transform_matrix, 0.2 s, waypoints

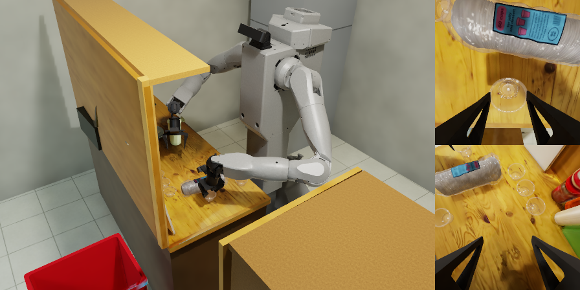R 476 -195 129, 26 47 -85, 87 -49 0, 89. L 489 155 65, 0 -24 -97, -100 0 0, 62. Camera 1227 1330 1292, -46 -69 -56, -83 56 0
right matrix: 0.416 0.872 0.258 0.476 0.738 -0.489 0.466 -0.195 0.532 -0.003 -0.847 0.129; gripper: 0.089
left matrix: 0.002 -1.000 -0.001 0.489 -0.971 -0.002 -0.238 0.155 0.238 0.001 -0.971 0.065; gripper: 0.062

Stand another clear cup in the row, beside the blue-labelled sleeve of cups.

right matrix: 0.416 0.872 0.258 0.476 0.737 -0.489 0.465 -0.195 0.532 -0.004 -0.847 0.129; gripper: 0.090
left matrix: 0.003 -1.000 0.006 0.489 -0.972 -0.004 -0.237 0.156 0.237 -0.005 -0.972 0.064; gripper: 0.057
